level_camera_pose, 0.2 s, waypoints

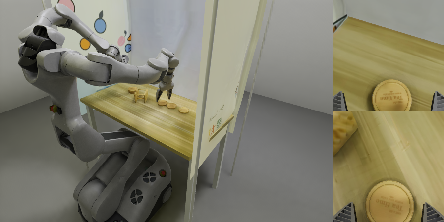R -21 724 1335, -15 95 27, 89 1 45, 88. L -279 658 1513, 17 81 56, 96 0 -30, 114. Camera 766, 0 53 85, 100 -1 0
R495681584485595527589501545088 L430664628517581556596500470114

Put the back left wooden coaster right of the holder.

R494684586486595528589500546089 L430664628518581556596500470116
